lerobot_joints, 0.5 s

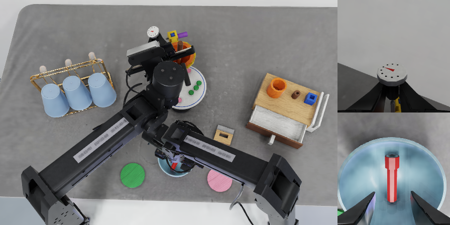R joints 58 112 87 -64 2 84, 203 6 63, 2 -2 -100, -44 -90 0, 41. L joints -44 99 92 -2 -53 -26, 443 59 365, 98 16 -12, 19 -93 31, 14. Camera -2 2 976, 37 3 -93, 2 -100 -2
{"right_j1.pos": 58.4, "right_j2.pos": 111.6, "right_j3.pos": 87.1, "right_j4.pos": -64.0, "right_j5.pos": 2.1, "right_j6.pos": 83.9, "right_grip.pos": 45, "left_j1.pos": -44.2, "left_j2.pos": 99.3, "left_j3.pos": 91.8, "left_j4.pos": -2.4, "left_j5.pos": -53.3, "left_j6.pos": -26.2, "left_grip.pos": 15}

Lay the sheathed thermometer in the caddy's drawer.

{"right_j1.pos": 59.2, "right_j2.pos": 114.8, "right_j3.pos": 82.0, "right_j4.pos": -56.3, "right_j5.pos": 4.1, "right_j6.pos": 85.3, "right_grip.pos": 46, "left_j1.pos": -44.2, "left_j2.pos": 99.3, "left_j3.pos": 91.8, "left_j4.pos": -2.4, "left_j5.pos": -53.3, "left_j6.pos": -26.2, "left_grip.pos": 0}
